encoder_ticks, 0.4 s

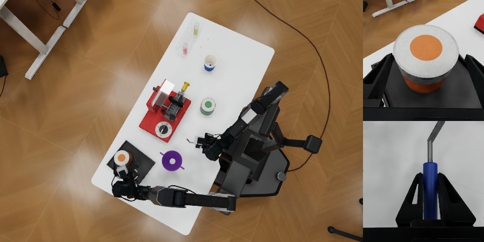R joints 71 144 -121 40 -32 45, 260 134 64, 59 17 -79, 30 -95 2, 17. L joints 20 143 -93 -16 -56 29, 567 397 79, 71 -62 -35, -65 -76 1, 94. Camera 254 331 1357, 11 -20 -97, -89 -46 -1
2851,3682,677,2508,1684,2555,17,2277,3673,987,1867,1409,2377,94

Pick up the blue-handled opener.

2866,3765,652,2435,1690,2541,0,2248,3471,1227,1786,1468,2325,88
